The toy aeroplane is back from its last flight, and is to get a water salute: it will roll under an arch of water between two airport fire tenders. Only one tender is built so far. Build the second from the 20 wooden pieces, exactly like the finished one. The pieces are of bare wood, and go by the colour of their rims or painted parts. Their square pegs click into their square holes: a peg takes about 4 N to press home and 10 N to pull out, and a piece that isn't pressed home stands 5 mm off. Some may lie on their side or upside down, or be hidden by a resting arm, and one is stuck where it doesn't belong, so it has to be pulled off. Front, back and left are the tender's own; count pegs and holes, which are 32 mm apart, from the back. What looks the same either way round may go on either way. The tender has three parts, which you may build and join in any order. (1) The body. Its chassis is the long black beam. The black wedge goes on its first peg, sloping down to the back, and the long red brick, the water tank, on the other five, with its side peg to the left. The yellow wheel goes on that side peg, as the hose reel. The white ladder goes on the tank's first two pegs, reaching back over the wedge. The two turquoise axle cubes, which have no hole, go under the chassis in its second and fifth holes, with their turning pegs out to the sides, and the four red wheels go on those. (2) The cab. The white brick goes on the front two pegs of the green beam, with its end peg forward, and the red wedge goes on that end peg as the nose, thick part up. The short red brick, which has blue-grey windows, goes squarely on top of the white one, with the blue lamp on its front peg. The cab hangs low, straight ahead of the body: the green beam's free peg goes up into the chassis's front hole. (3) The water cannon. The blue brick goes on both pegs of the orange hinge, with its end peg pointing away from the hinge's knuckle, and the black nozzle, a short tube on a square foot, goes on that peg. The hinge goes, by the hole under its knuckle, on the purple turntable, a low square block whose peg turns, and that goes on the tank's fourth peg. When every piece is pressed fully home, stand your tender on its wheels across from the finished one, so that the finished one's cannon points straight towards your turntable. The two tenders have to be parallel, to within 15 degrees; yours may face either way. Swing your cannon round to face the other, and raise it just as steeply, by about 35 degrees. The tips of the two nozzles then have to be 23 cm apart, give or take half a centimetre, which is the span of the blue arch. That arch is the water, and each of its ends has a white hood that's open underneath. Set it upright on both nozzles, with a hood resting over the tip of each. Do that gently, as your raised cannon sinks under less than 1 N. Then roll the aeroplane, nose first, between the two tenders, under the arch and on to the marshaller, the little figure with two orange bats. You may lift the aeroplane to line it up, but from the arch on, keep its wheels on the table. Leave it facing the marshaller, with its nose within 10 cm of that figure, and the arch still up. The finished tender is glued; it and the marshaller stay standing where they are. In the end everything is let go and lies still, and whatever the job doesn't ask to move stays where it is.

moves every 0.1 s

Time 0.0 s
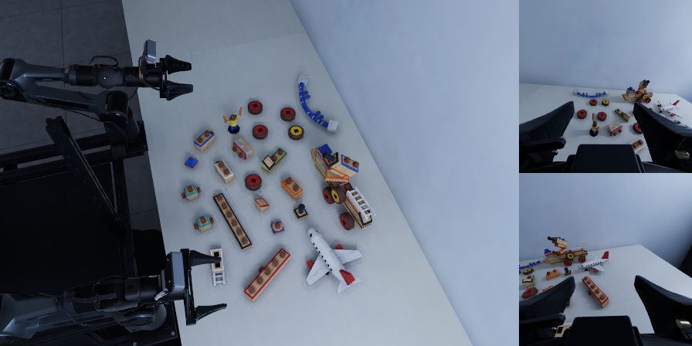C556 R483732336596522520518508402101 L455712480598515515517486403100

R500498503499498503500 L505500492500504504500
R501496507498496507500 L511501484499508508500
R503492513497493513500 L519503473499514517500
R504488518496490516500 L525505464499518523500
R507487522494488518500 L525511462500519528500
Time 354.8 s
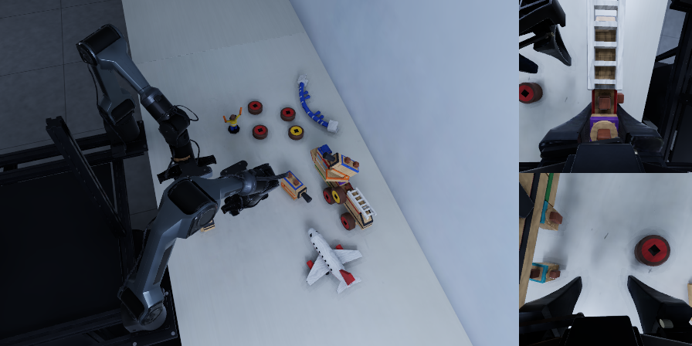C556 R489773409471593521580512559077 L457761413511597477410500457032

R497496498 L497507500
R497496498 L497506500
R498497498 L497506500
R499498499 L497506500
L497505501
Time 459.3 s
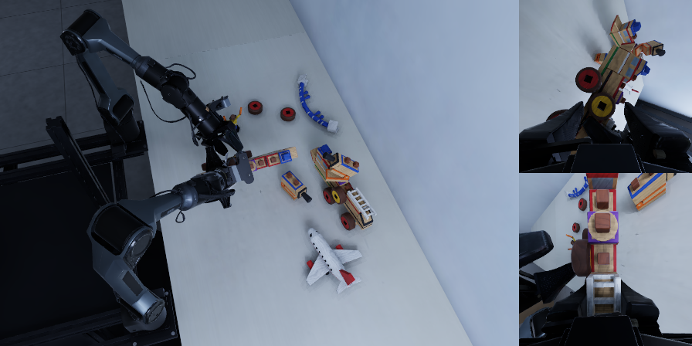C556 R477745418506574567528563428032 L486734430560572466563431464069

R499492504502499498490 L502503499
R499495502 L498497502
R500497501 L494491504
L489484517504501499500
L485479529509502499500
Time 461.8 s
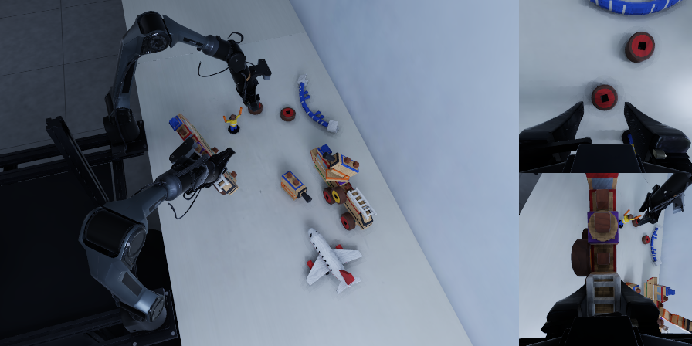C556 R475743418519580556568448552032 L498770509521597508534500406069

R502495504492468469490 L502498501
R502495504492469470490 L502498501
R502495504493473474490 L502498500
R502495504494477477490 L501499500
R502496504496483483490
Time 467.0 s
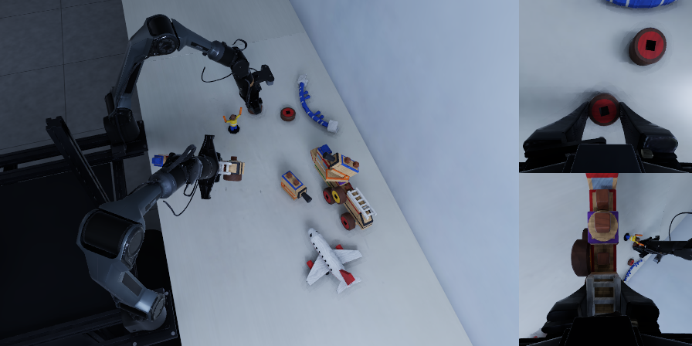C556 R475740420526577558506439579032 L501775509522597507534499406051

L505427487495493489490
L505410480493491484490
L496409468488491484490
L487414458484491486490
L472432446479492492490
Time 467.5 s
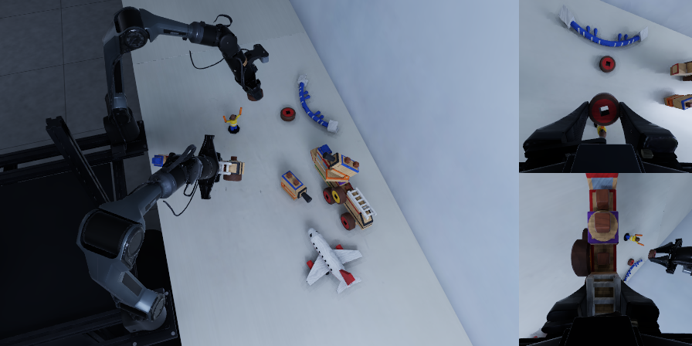C556 R475740420526577558506439579032 L500746496538593495542478412051

L462447438476494497490
L453464433474495504490
L449476431472496509490
L445486431471495515490
L443492431470495518490
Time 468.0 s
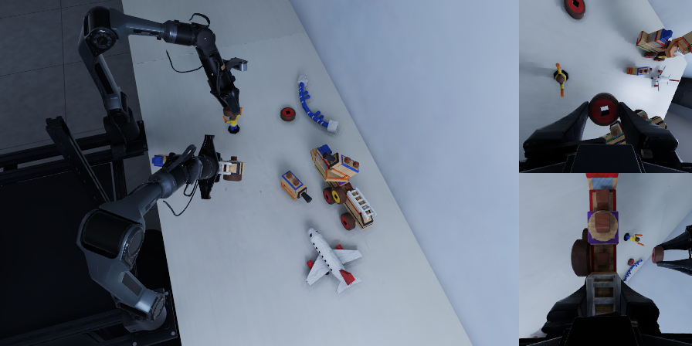C556 R475740420526577558506439579032 L482738468529588462553452430051

L443495433470495522490
L444496434470494524490
L456497445477495520490
L467499455483495515490
L482498473491497507490
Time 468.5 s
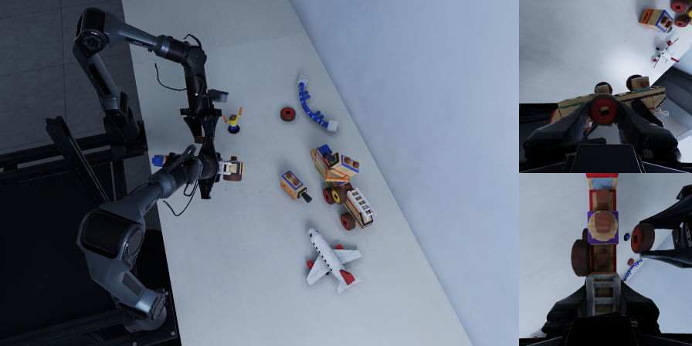C556 R475740420526577558506439579032 L465741444509576436572450451051

L491497486496498501490
L498495496
L500494500501499497490
L499493502501500497490
L499493503
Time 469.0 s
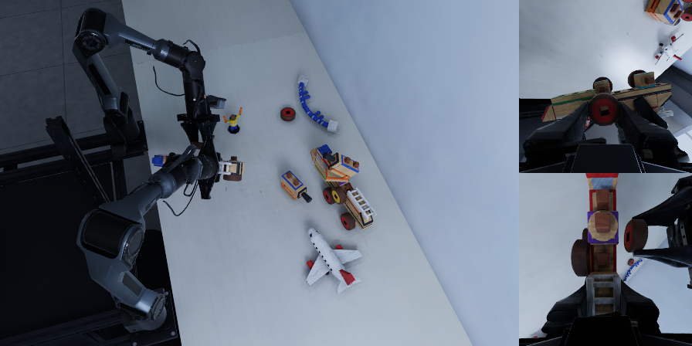C556 R475740420526577558506439579032 L463742440507574433574451454051

L499493503
L499493503
L499494503
L499497503
L499499502
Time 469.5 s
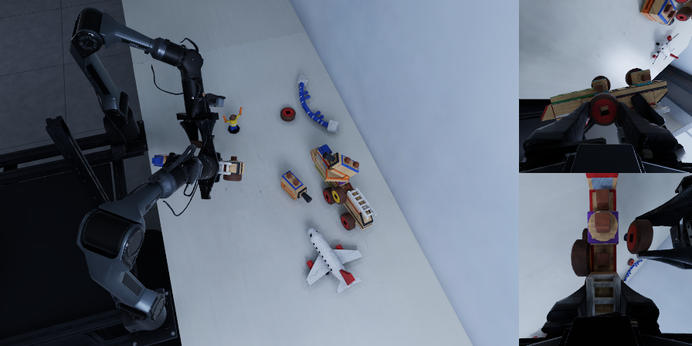C556 R475740420526577558506439579032 L463740440509574433573449454051

hold
hold
hold
hold
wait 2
L505505505
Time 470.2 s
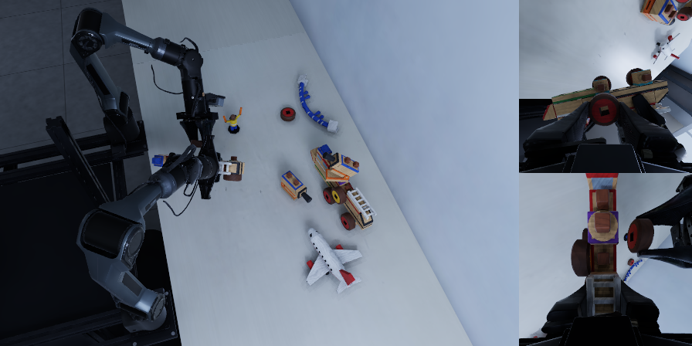C556 R475740420526577558506439579032 L463740440509574433573449453051

L510511511500501498490
L512517511
L513521508501502497490
L510517501
L507512495
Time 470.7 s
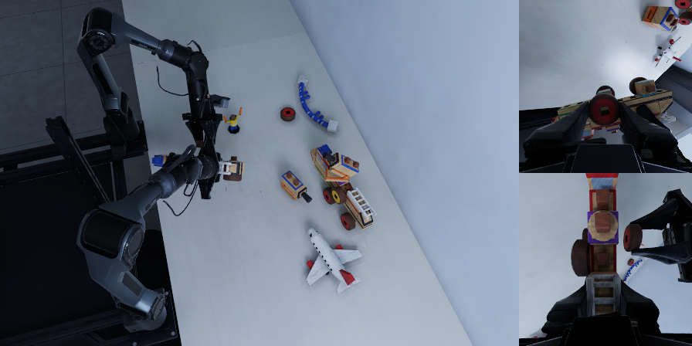C556 R475740420526577558506439579032 L466745444509575434570448451051

L504508495
L503505495
L502504496
L501504497
L502504497
L502504497
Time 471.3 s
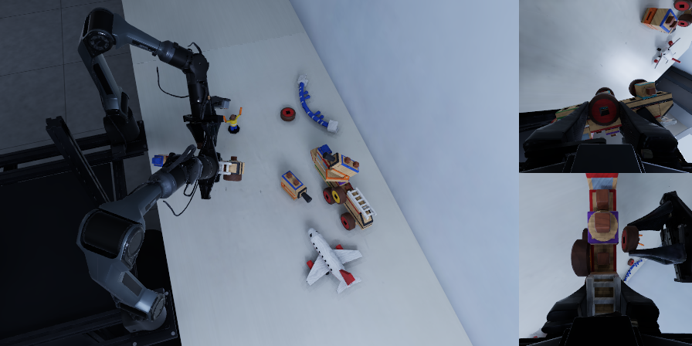C556 R475740420526577558506439579032 L466746443510574434571448452051

L501503497
L500502498
hold
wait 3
L501501499500499501490
L501503497
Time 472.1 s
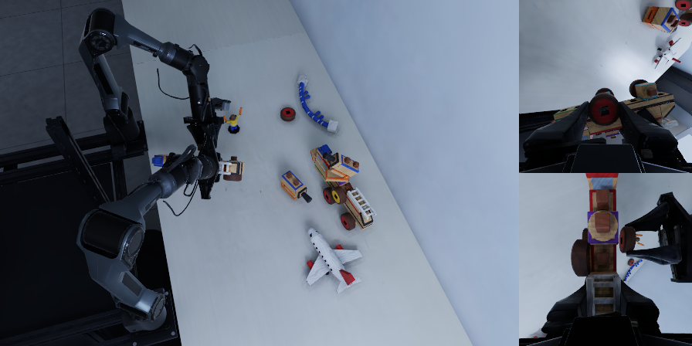C556 R475740420526577558506439579032 L467747442510574434571448452051

L501503496
L500503497
L500503497
L500503497
L500502498
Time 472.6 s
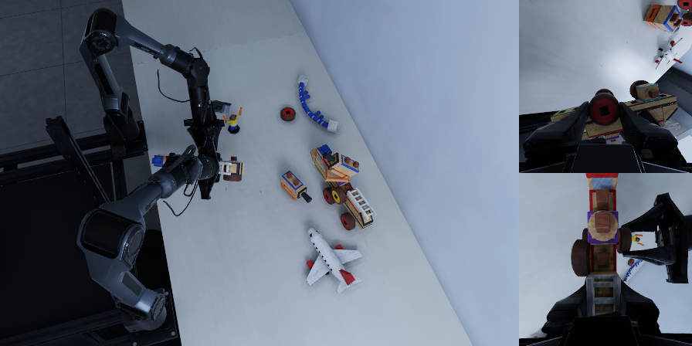C556 R475740420526577558506439579032 L467749441510574434571448452051

hold
hold
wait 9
R501495503502500500490 L498503495499501501490
R502492505504501500490 L496507490
R502487509506501499490 L493507489499502502490
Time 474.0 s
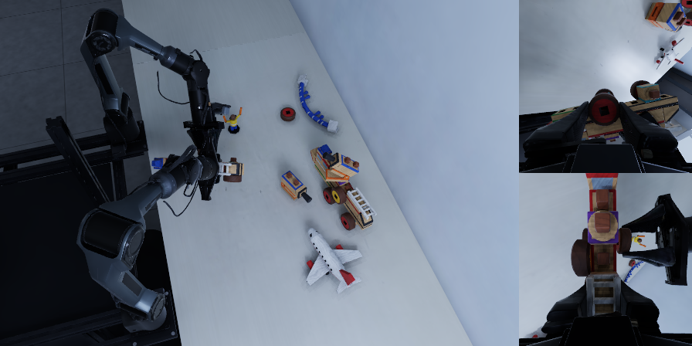C556 R475741419526578556504441580032 L466750440510574434572449453051

R503481513510502500490 L492505490499503503490
R504476516512503500490 L491503492499503503490
R504475516512503500490 L491502493498503503490
R504476516512503500490 L491501493498503503490
R504476516512503500490 L491501494498503503490
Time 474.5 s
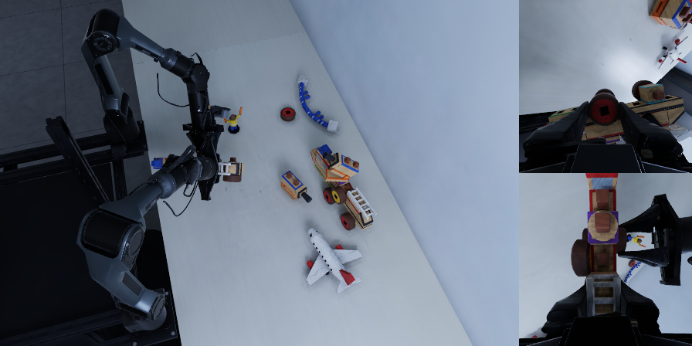C556 R475741420526578557504440580032 L466751438509574434572449453051

R504476516512503500490 L491501494498503503490
R504476515511503500490 L491501494498503503490
R504476515511503500490 L491501494499503503490
R504477515511503500490 L491501494499503503490
R504485509507502499490 L496498500499502501490
R504493504503501499490 L501496505500501499490
R503498501501500499490 L503494507500501498490
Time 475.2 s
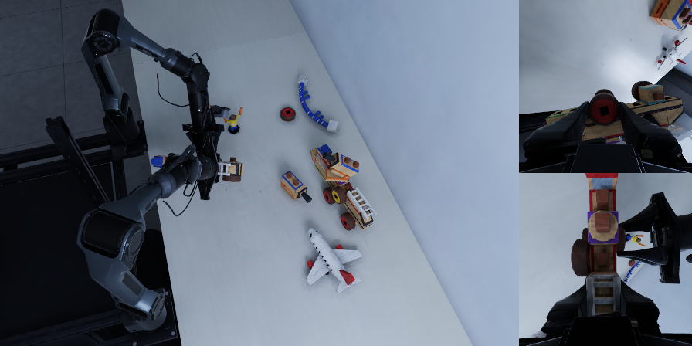C556 R475740420526578557506439579032 L466751439509574433573450454051

R502502498499500499490 L505493509500500497490
R502502497 L504494508
R502502497 L504495506
R502503496 L504496505
R502503496 L504496505
R502503496 L504496505
R502503496 L503496505
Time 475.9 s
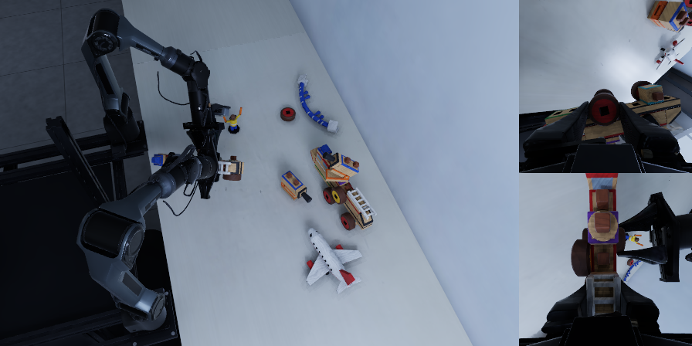C556 R475740421526577559506438578032 L466750440509573433573449454051

R501503496 L503496504
R501503496 L503497503
R501504496 L502498503
R500505495 L502499502
R500505495
R500505496
R499504496
R499504496
R499504496
R499504496
R499504497
R499504497
R499504497
R499504497
R500503497
R500503497
R499503497
R499503498
R500503498
R500503498
R500503498
R500503498
R500503498
R500502498
R500502498
R500502498
R500502499
R500502499
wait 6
L500500500
L499499499499501500490
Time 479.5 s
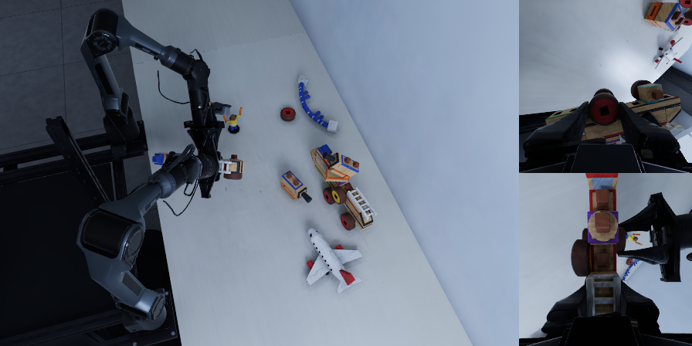C556 R476739421527576559506438578032 L467749440510574433571448453051

L499500499499501500519
L499500499500500500519
L499500499500500501512
R499491509504500500490 L499499497
R499487514507500499490 L500498496
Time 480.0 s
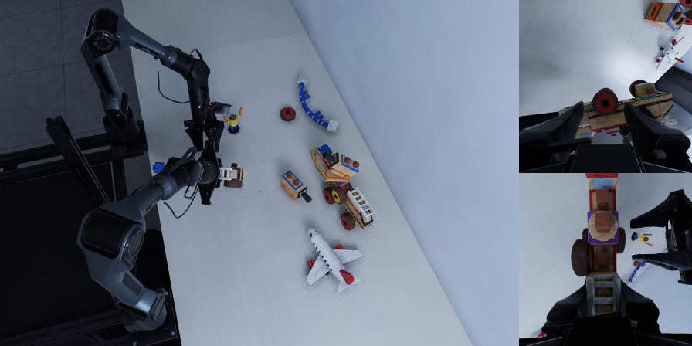C556 R476743417526580554506443582032 L467749441509574434571448452069

R499488513506500499490 L500498497
R500490510505500499490 L500498497
R499494507503499500490 L500498498
R499498503 L500494503
L499489507
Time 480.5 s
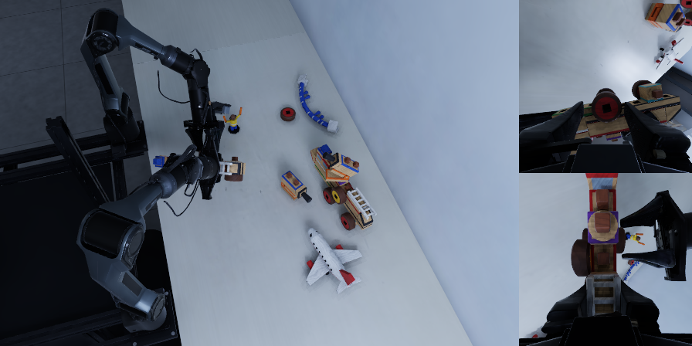C556 R476740420527577557505439579032 L467749441509574433571448453069

R502501502497498498490 L506483521502501497500
R505501504494496495490 L512480534506502495500
R506504503492495494490 L533490547515505489500
R505508498489494494490 L550501555523508484500
R503509495491496497490 L562512560528510482500
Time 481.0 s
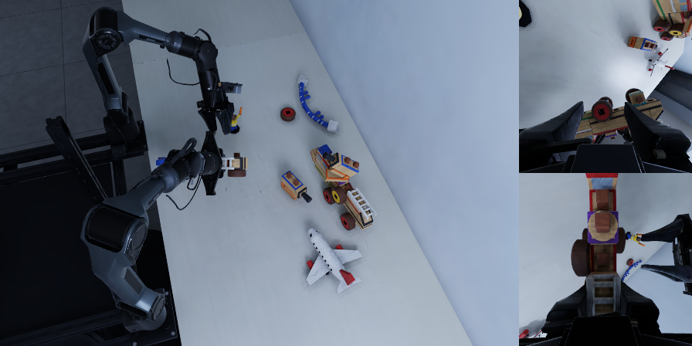C556 R478740422528579555498443582032 L478743456516582445561448441069

R501507495493497498490 L566519564531510481500
R500505495496499499490 L566522564533510481500
R500504496497499500490 L565523563534510482500
R500504496 L563525562534510483500
R500504496 L562526562535510483500
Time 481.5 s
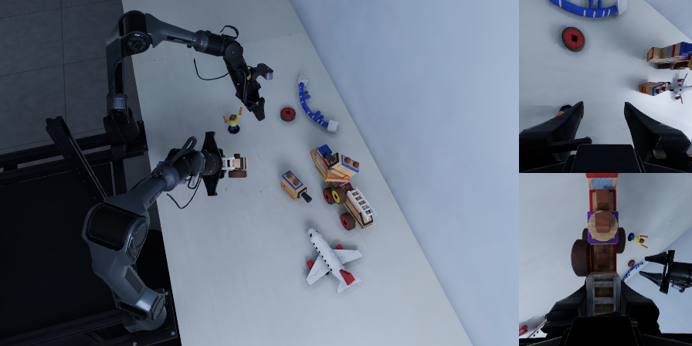C556 R478740422528580553495446584032 L505751481532593481540468414069

R500503497 L559533563535511484500
R500502498 L557537563535511485500
L545539550527509489500
L535537536520506493500
L522526522511504496500
